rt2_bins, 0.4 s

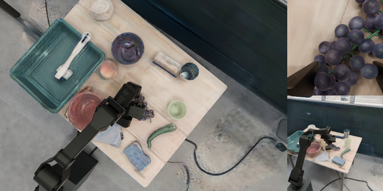R 521 -84 25, 38 -22 -90, -91 -25 -32, 59. Camera 512 -146 948, 6 5 -100, 56 -83 -1

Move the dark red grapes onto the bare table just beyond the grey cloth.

0 121 128 141 128 128 128 99
